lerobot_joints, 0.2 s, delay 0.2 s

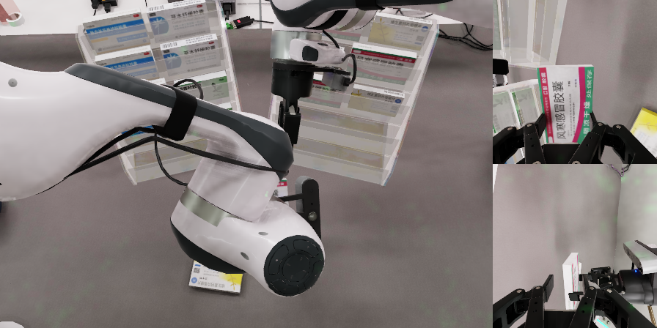R joints 26 33 18 -87 20 92 131, 349 -53 219, -64 9 -76, -77 1 64, 50. L joints -35 24 -41 -120 64 116 -32, 280 21 152, 59 16 -79, -80 -6 -60, 69. Camera -23 2 799, 52 3 -86, 0 -100 -4
{"right_j1.pos": 26.1, "right_j2.pos": 33.2, "right_j3.pos": 17.8, "right_j4.pos": -87.0, "right_j5.pos": 20.4, "right_j6.pos": 92.1, "right_j7.pos": 131.2, "right_grip.pos": 56, "left_j1.pos": -35.3, "left_j2.pos": 23.7, "left_j3.pos": -41.3, "left_j4.pos": -119.7, "left_j5.pos": 63.7, "left_j6.pos": 116.3, "left_j7.pos": -32.3, "left_grip.pos": 78}

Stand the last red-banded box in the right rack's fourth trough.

{"right_j1.pos": 26.1, "right_j2.pos": 33.2, "right_j3.pos": 17.8, "right_j4.pos": -87.0, "right_j5.pos": 20.4, "right_j6.pos": 92.1, "right_j7.pos": 131.2, "right_grip.pos": 56, "left_j1.pos": -43.6, "left_j2.pos": 28.7, "left_j3.pos": -37.3, "left_j4.pos": -112.3, "left_j5.pos": 73.7, "left_j6.pos": 105.6, "left_j7.pos": -35.2, "left_grip.pos": 77}
